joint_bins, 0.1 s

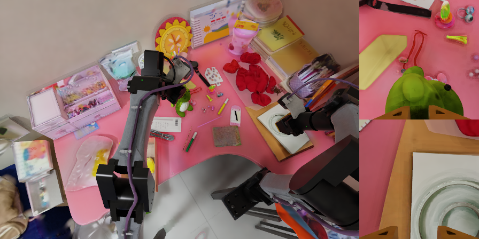R joints -73 82 54 -55 -25 -75, 141 -441 93, 44 2 -90, 6 -100 0, 21. L joints -36 139 130 -47 27 31, 436 -191 129, 13 -67 -73, -97 -23 3, 8. Camera 115 10 702, 34 -21 -92, -52 -85 0

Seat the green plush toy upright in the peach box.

128 128 128 128 128 128 60 128 128 128 128 128 128 8
